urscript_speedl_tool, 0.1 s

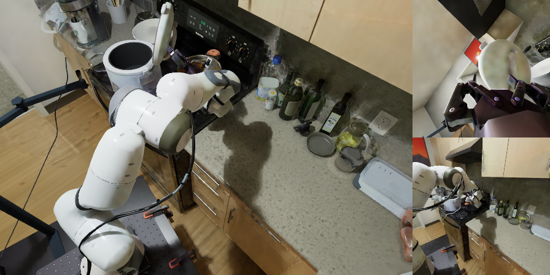R -143 674 920, -65 -44 62, 20 69 70, 88. Camera 1528, 0 82 57, 100 0 0

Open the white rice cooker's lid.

speedl(in_tool([0.000, 0.000, 0.000, -0.03, 0.01, 0.06]), a=5)
rq_move(0)
